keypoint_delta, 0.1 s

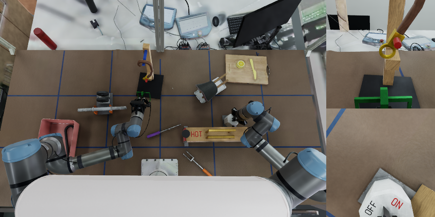R 493 1331 245, -1 100 -1, 57 0 -82, 18. L -151 1302 395, 10 50 86, 100 -5 -9, 11. Camera 1460, 0 97 23, 100 0 0

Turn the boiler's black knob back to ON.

R500501498515500512486500491 L508519545497461517518458517
